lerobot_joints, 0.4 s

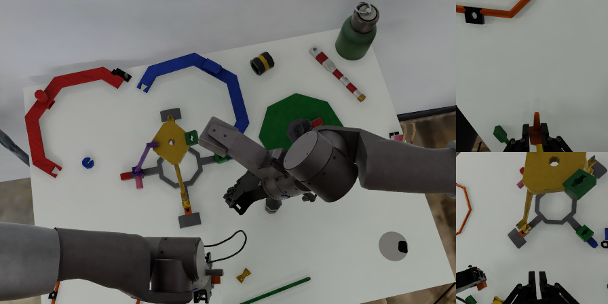R joints 83 46 -95 -118 118 48 -31, 342 -12 124, 13 46 -88, 75 -63 -22, 5. L joints -103 26 128 -126 108 -47 8, 208 59 33, -5 -15 -99, 97 -22 -2, 15. Camera 156 33 960, 31 -6 -95, -21 -98 0
{"right_j1.pos": 83.0, "right_j2.pos": 45.6, "right_j3.pos": -95.4, "right_j4.pos": -117.8, "right_j5.pos": 118.0, "right_j6.pos": 47.6, "right_j7.pos": -30.7, "right_grip.pos": 8, "left_j1.pos": -103.1, "left_j2.pos": 26.2, "left_j3.pos": 128.2, "left_j4.pos": -125.5, "left_j5.pos": 108.0, "left_j6.pos": -47.1, "left_j7.pos": 8.5, "left_grip.pos": 21}

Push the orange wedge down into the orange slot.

{"right_j1.pos": 84.0, "right_j2.pos": 45.7, "right_j3.pos": -98.4, "right_j4.pos": -125.6, "right_j5.pos": 84.5, "right_j6.pos": 48.4, "right_j7.pos": -15.4, "right_grip.pos": 38, "left_j1.pos": -115.0, "left_j2.pos": 40.7, "left_j3.pos": 134.5, "left_j4.pos": -118.9, "left_j5.pos": 121.1, "left_j6.pos": -29.2, "left_j7.pos": 32.1, "left_grip.pos": 0}
